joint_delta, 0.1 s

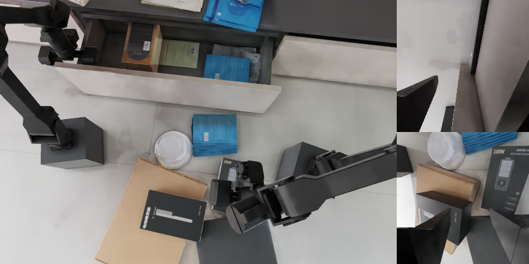R joints 43 79 49 -39 15 115, -102 -124 251, 6 43 -90, 3 -90 -43, 49. L joints 82 108 56 -44 -1 -1, 270 437 133, -12 1 -99, 11 -99 -2, 85. Camera -114 -33 970, 23 2 -97, 11 -99 1

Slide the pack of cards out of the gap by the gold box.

R500500500500500500501 L500516501516500499501
